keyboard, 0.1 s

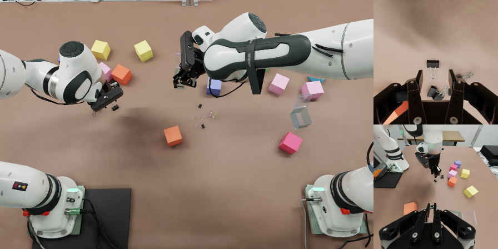R -43 797 474, -64 77 -3, -5 -1 100, 15. L -334 951 459, 1 100 0, -80 0 -59, 47. Camera 1036, -1 94 35, 100 1 0

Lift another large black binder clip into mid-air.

R> x15 L> x1
